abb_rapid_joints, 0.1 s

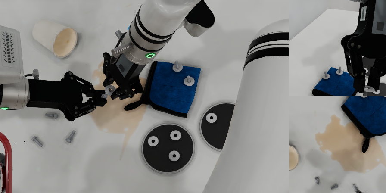R joints 80 77 -2 71 152 -34 -112, 352 -33 151, -2 48 -88, -81 -52 -27, 20. L joints -34 -92 137 73 -115 -34 78, 346 0 119, 18 -77 -61, -97 -23 0, 10. Camera -16 -213 871, 43 15 -89, 3 -99 -15
T_ROB_R: MoveAbsJ [80.4,77.2,-2.0,70.9,152.3,-34.2,-111.9], vmax, fine, tool0;
T_ROB_R: g_MoveTo 20.0;
T_ROB_L: MoveAbsJ [-33.7,-92.2,137.2,73.3,-114.7,-33.5,78.3], vmax, fine, tool0;
T_ROB_L: g_MoveTo 10.1;

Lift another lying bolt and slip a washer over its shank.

T_ROB_R: MoveAbsJ [80.3,78.1,-2.0,70.0,152.3,-34.2,-111.9], vmax, fine, tool0;
T_ROB_R: g_MoveTo 13.6;
T_ROB_L: g_MoveTo 0.0;
